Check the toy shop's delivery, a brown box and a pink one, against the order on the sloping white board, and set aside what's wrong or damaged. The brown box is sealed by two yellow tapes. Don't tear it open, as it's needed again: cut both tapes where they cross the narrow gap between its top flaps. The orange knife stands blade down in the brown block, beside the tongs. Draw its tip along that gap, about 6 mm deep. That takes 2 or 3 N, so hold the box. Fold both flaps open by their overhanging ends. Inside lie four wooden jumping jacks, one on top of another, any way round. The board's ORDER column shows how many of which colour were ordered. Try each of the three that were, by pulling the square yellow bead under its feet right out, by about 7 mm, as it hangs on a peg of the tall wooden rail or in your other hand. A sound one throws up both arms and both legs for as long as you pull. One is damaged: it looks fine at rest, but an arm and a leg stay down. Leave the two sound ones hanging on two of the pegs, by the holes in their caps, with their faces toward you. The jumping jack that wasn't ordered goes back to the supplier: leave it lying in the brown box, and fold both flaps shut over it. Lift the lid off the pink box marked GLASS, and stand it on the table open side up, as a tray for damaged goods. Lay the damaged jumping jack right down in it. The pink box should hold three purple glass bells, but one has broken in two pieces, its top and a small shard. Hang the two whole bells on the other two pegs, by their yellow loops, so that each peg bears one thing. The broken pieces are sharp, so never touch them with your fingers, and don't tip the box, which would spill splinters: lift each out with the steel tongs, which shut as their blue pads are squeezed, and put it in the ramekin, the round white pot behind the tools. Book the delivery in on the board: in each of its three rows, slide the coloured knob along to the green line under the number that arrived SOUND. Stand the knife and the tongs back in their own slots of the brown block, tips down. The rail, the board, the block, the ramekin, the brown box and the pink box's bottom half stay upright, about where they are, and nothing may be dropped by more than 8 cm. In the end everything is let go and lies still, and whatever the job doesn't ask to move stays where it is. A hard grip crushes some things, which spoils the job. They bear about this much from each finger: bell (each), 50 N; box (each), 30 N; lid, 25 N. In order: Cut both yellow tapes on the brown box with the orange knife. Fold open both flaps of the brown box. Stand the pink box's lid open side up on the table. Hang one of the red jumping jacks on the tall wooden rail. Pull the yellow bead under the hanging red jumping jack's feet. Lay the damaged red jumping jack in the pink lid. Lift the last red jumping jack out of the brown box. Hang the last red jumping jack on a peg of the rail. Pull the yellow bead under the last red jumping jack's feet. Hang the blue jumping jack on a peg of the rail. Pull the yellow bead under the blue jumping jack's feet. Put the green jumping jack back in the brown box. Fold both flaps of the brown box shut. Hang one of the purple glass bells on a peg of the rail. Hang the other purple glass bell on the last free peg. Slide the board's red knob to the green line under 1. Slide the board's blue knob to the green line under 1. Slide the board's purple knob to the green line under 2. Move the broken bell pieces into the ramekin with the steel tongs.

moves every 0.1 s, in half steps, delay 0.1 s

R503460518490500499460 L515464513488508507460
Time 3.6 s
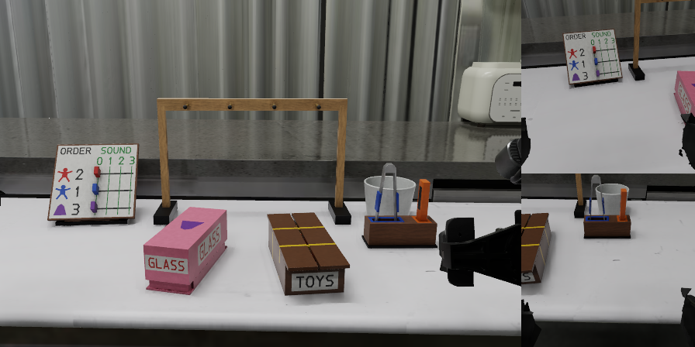C515 R555550361501532595600498500100 L416540370512517598599507487100

R506420538478502499460 L532426528477516513460
R510390570476502497460 L549394551473524520460
R511378592478502497468 L560374569477528519460
R513406593482502497480 L560394573481526517460
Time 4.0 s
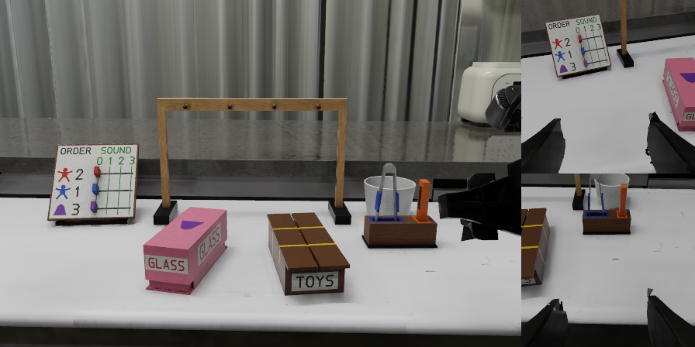C515 R555542367501545589600498500048 L421533374518533593597511478046

R513428589486502497493 L558414569485524515462
R513444581488500497500 L556428565486524509478
R509456560492500498500 L543442548492518504500
R509462562494500498500 L545448550494518502500
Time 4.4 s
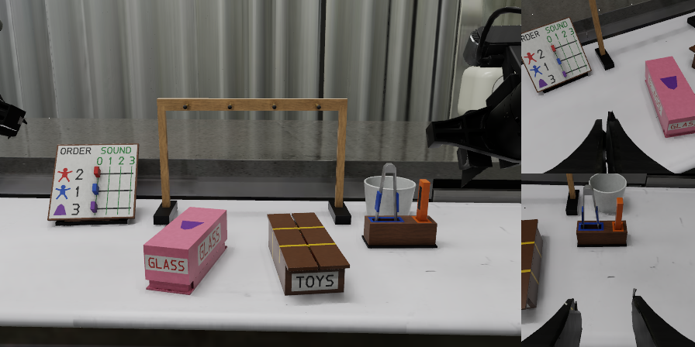C515 R557532381503556583600497499035 L430523386527547584591517461000

R510468570492500500500 L549452557494518502500
R511470582492500500500 L558450567492520504500
R509468562 L547452549496516500500
R509478562496500498500 L551460547496518500500
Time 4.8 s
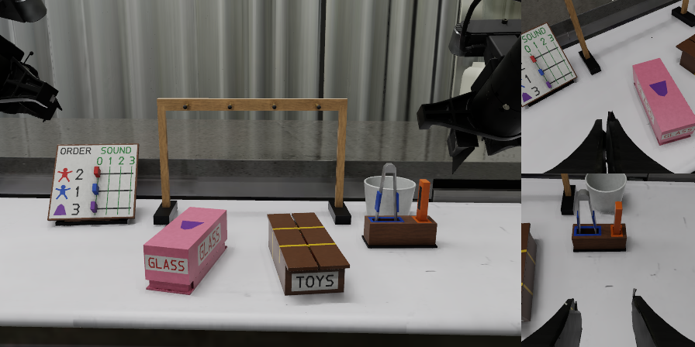C515 R558533391502562578600497499035 L436521394531554578587518453000

R510480568494500498500 L557464551494520500500
R512482579492500498500 L568464562494522500500
R509478560 L555462545498518498500
R511484557498500500500 L554468543498518496500
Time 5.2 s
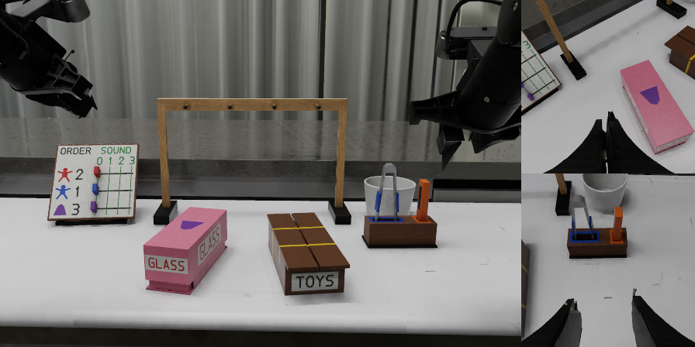C515 R559535402502568573600498499035 L443522403535561571581518444000

R513488561498500500500 L561470545496520496500
R516492573496500498500 L571474554496522498500
R511484553 L558468537500518496500
R511488551500500500500 L558472535500518494500
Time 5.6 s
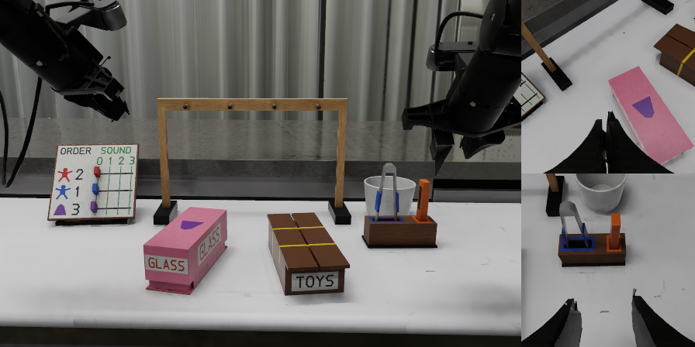C515 R561540413502573568600498499035 L452525413540567563574516435000

R513492555498500500500 L564474537498520494500
R516496567496498500500 L575476544498524494500
R511484549 L560468529500520494500
R511488547502498500500 L561470525502520492500
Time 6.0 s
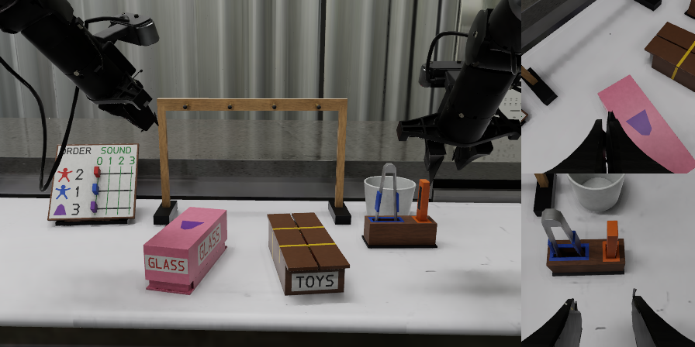C515 R563546421502577563600498499035 L459530421544571556568515428000

R511492549502500500500 L566474526500522492500
R511498559500500500500 L576478532500524492500
R511484545 L561468519501520490500
R510484543502500500500 L563468515501520490500
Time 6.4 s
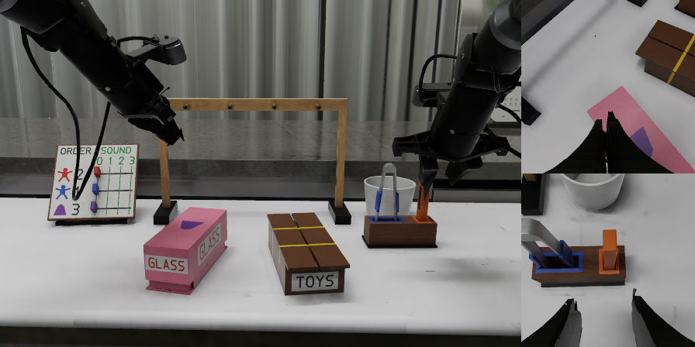C515 R564554429501581559600499500035 L466537427547574548561512422000

R513488545502500500500 L569470516501522488500
R515498553500500500500 L577476520501524488500
R512484537 L563464509501520488500
R507460522506498500500 L564464506501520488500
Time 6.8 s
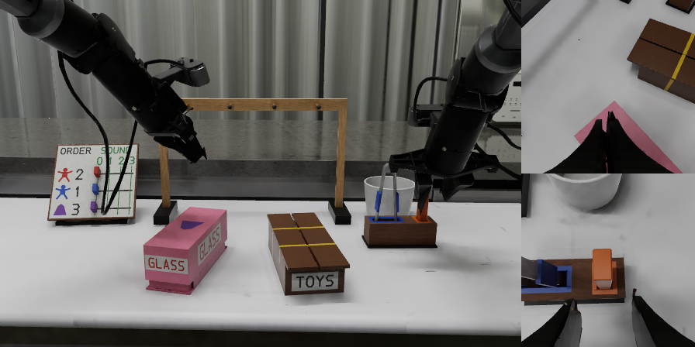C515 R566563436501584554600500499035 L474545433551576541554509416000

R505440510510498499500 L569464508501522486500
R504432508512498497500 L579472510501526486500
R504432506512498499500 L564458500503522486500
R502432506512500499500 L564458496503522484500
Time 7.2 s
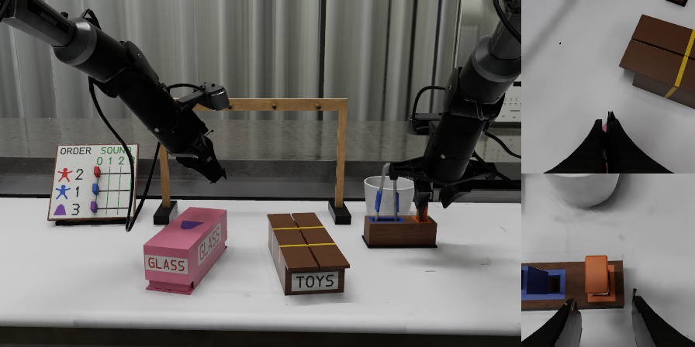C515 R566565437501585553600499500035 L482556437554578532545506411000

R502436504512500499500 L568458498503522484500
R500452504510500499500 L574462500503524482500
R502472502 L566452494503522484500
R500490500 L562442491503520482500
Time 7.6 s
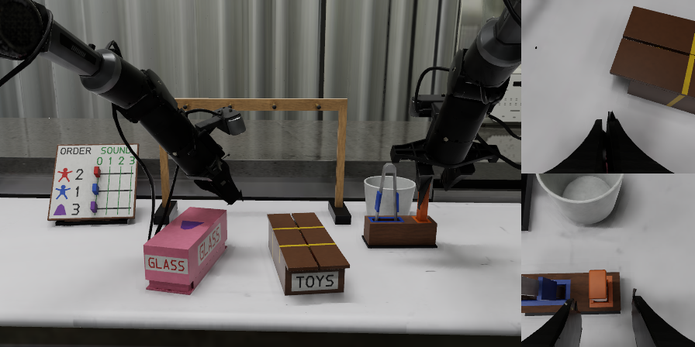C515 R566558438501582557600499500035 L488565439556578527539504408000

L557432489503520482500
L555428489503518482500
L551424487505518482500
L547420485505516482500
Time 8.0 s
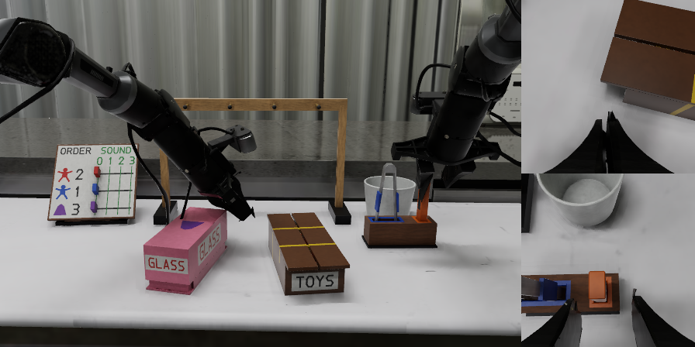C515 R567557438501582557600499500035 L492571441558578522534502406000

L543418484503514482500
L539418484501514484500
L537418482501512484500
L537420482501512484500
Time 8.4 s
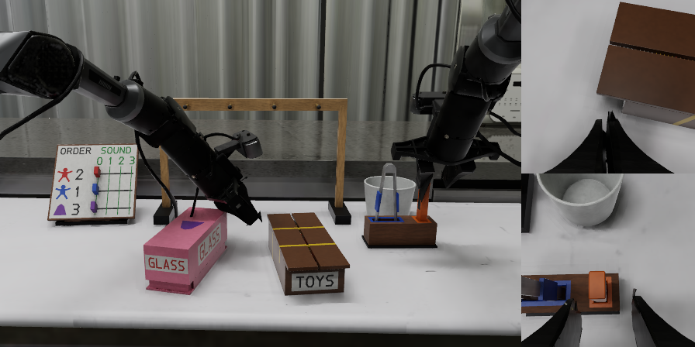C515 R567557438501582557600499500035 L495573441560577521530502405000

L537422482501514484500
L535420480501512484500
L531418478501512486500
L527418476499510486500
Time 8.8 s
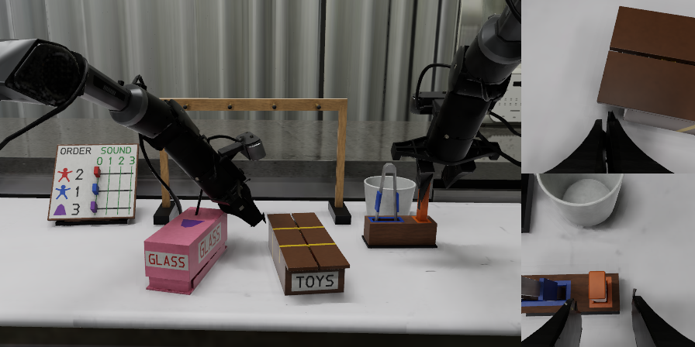C515 R567557438501582558600499500035 L496574442561577520529503404000

L527418476499510486500
L527418474499510486500
L525416477499510486500
L523420481501508486500
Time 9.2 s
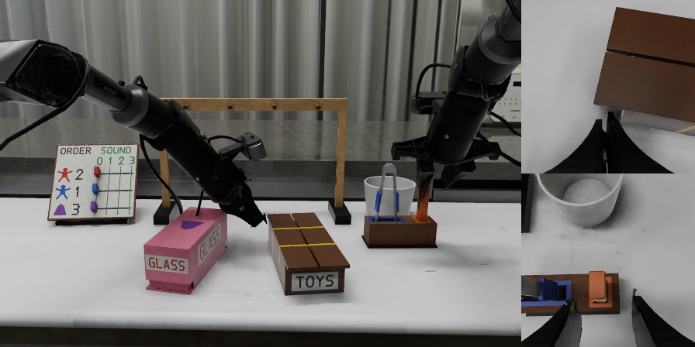C515 R567557438501582558600499500035 L497574441561577519528501404000

L519424489503506488500
L514436497506504492500
L508462500506502496500
L502486500
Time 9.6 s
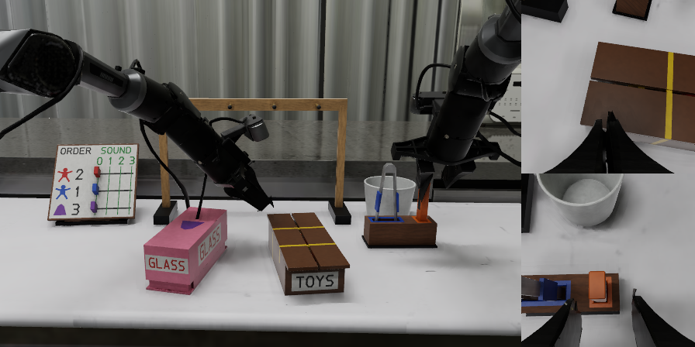C515 R567557438501582558600499500035 L500565439566573517525500403000

hold
L498506500
L498506500
L498506500
L498504500
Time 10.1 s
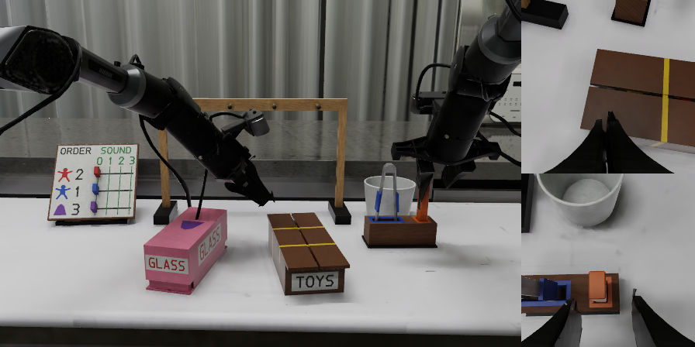C515 R567557438501582558600499500035 L500564439566573517524501403000

hold
hold
hold
hold
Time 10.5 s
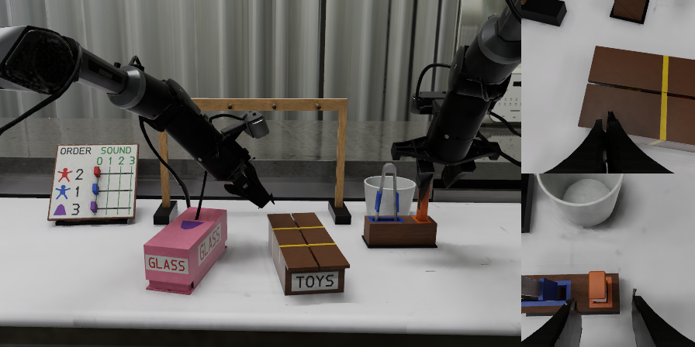C515 R567557438501582558600499500035 L500564439566573517524500403000

hold
hold
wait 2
R497514510500498498500
R495526518
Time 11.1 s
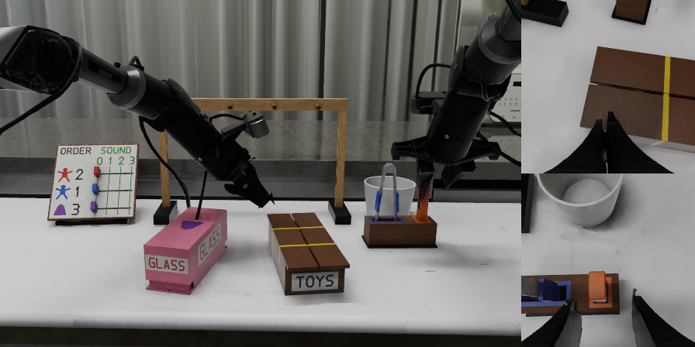C515 R567557438501582558600499500035 L500564439566573517525500403000

R493532522
R495528518
R497522518
R499516518
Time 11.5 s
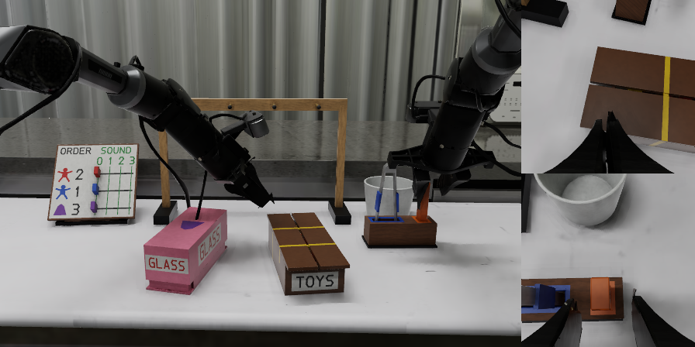C515 R566561440501582557600499500035 L500564439566573517525501403000

R499516520
R499516518500498498500
R499516518
R499516518
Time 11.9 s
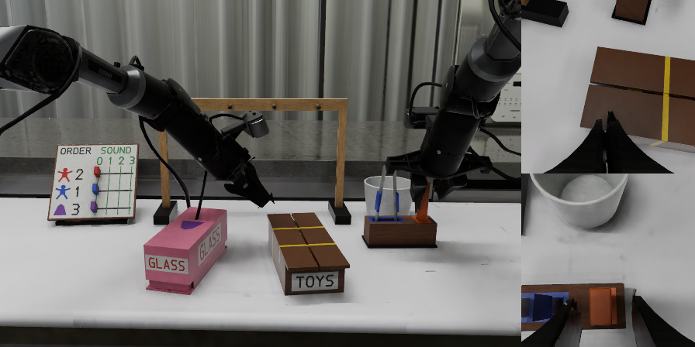C515 R566564442501582557600499500035 L500564439566573517525501403000

R499514516
R499508512
R501504510
R500500508
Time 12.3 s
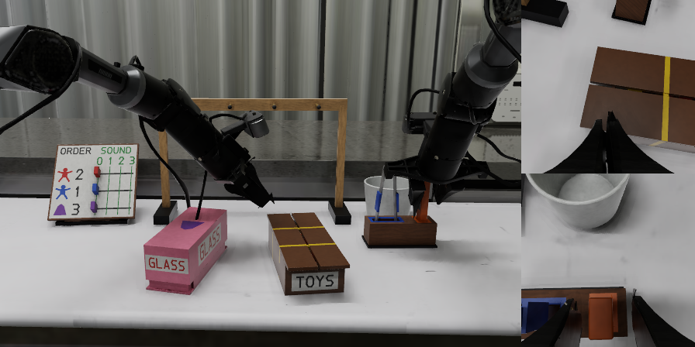C515 R566566443501582557600499500035 L500564439566573517525501403000

R500500508
R500500508
R500500508
R500500504
hold
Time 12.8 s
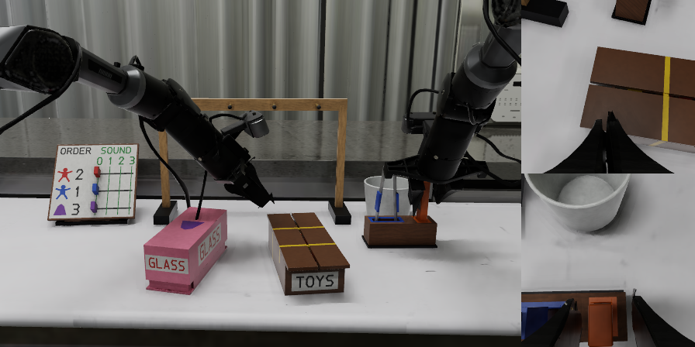C515 R566566444501582557600499500035 L500564439566573517525501403000

R500500502500498498465
R500500502500498498465
R500500500500498498480
R500500498500500500489
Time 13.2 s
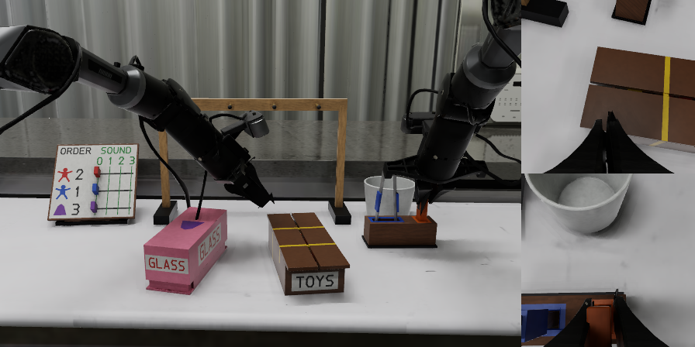C515 R566566444501582558600498501012 L500564439566573517525501403000

R500500498500500500489
R500500498500500500489
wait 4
R500476498 L512516503
R500454498 L524530507
R500434496 L522528507
R498422496 L514526503
R490426472502502502490 L504516504
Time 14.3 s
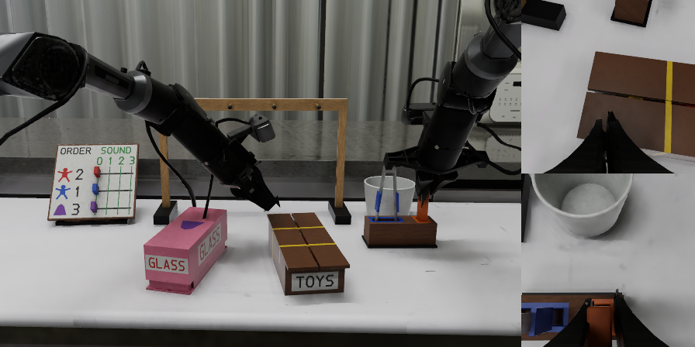C515 R566561444501582557600498502012 L502566439566573517524501403000

R483434449504500504490 L502510506
R478442433506500504490 L500508504
R462454432517500509490 L500510504
R449458441527500513490 L500510502
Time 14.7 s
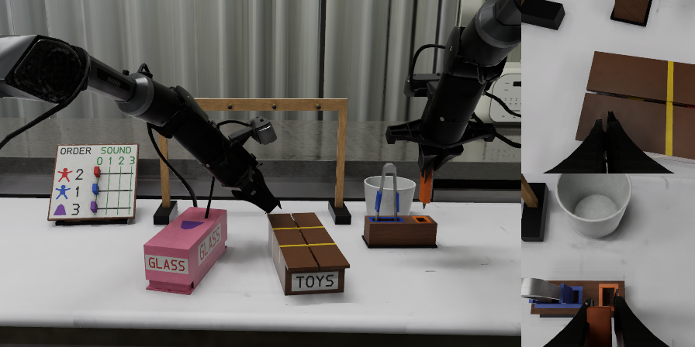C515 R563549436501580560600498502012 L503567440566573517524501403000

R456470462527500513490 L500506502
R445476487529498510490
R432484502531498510490
R434490506529498510490
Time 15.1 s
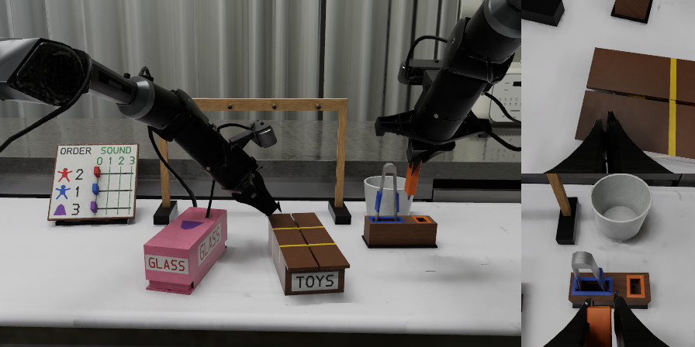C515 R555544430495570571600502504012 L503568440566573517524501403000

R429494512529500508490
R427494518528502506490
R421496522530502506490
R417502521528504502490
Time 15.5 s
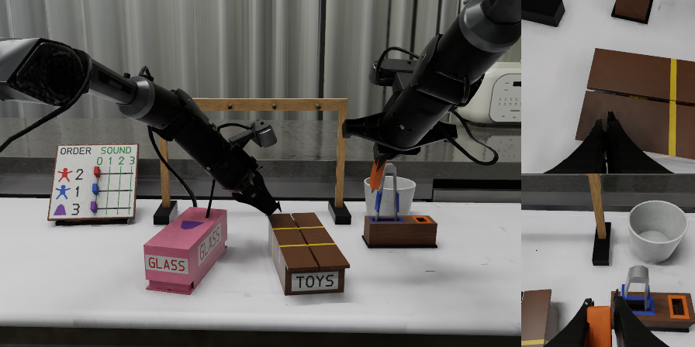C515 R542542431491557581600505508012 L503568440566573517524501403000

R419512518526508499490
R421516516524508497490
R424524510518506493490
R428528504512502493490
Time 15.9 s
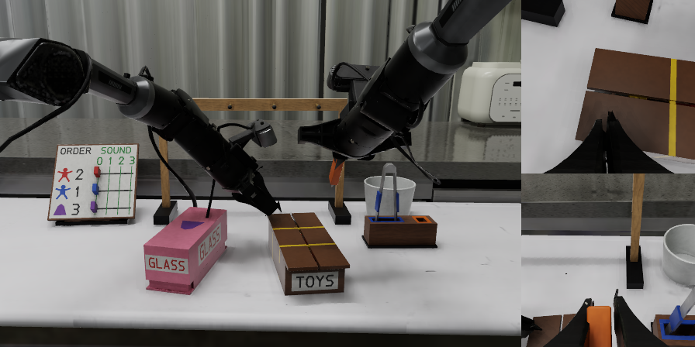C515 R525543433492543590600505507012 L503568440566573517524501403000

R436530502508500492490
R450524503506500494490
R460522504504498494490
R468518506504496496490
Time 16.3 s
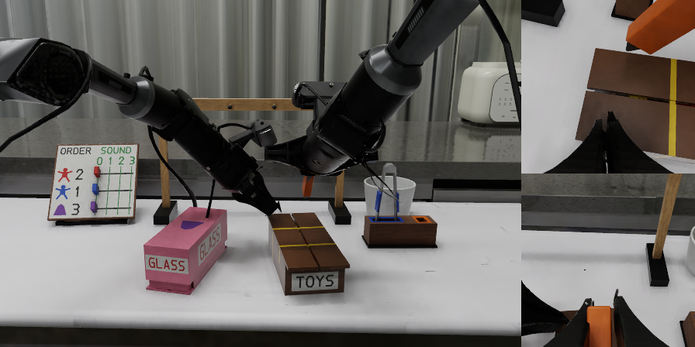C515 R516548432492543590600502508012 L503568440566573517524501403000

R474516505504496496490
R476514505504496498490
R478510507504494498490
R484512507
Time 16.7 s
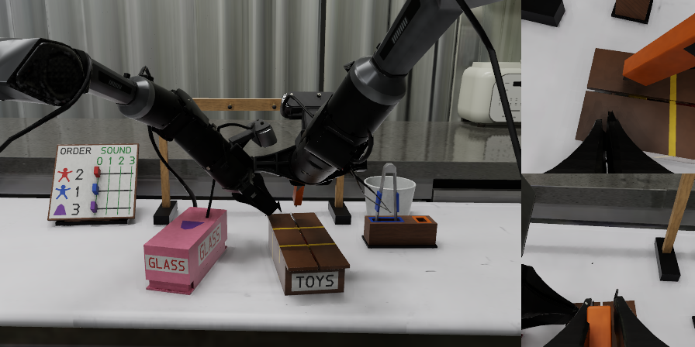C515 R513551432492543590600501509012 L503568440566573517524501403000

R490512509
R494516508
R496516508
R498512506
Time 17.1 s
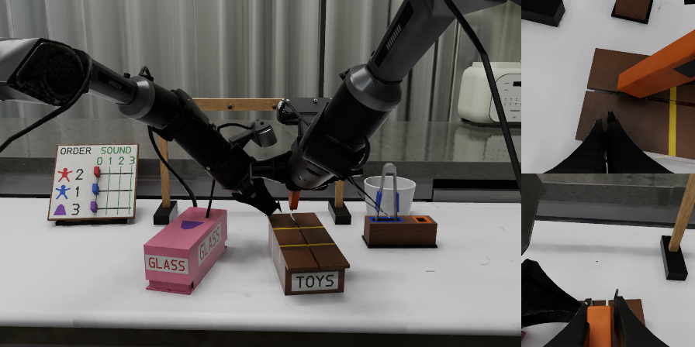C515 R511553432490543590599501510012 L503568440566573517524501403000

R498508504
R498504504
R500504504
R500504504
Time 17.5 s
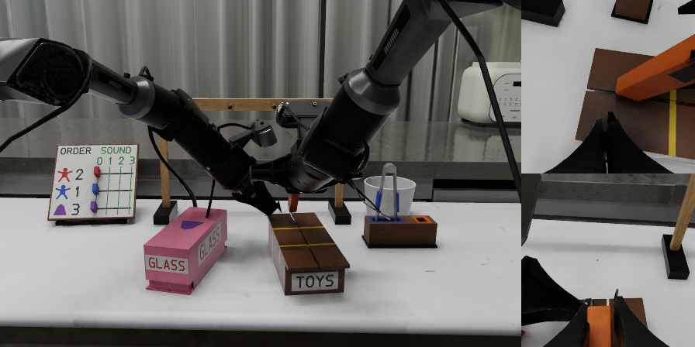C515 R511554432490543590599501511012 L503568440566573517524501403000

R500504504
R500502504
hold
hold
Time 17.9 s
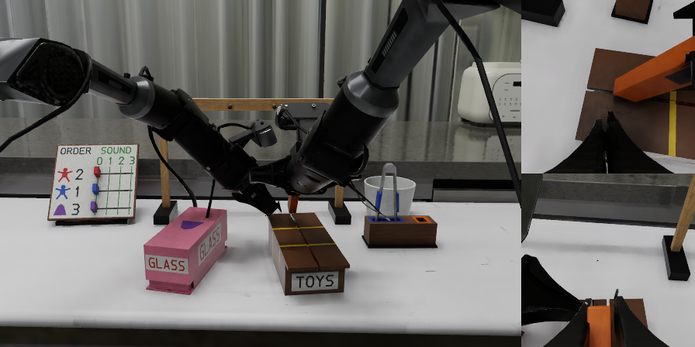C515 R511554432490542590599500511012 L503568440566573517524501403000

hold
hold
R502508500 L504508500500498498500
R504516498 L508518502
R504520496 L506526500
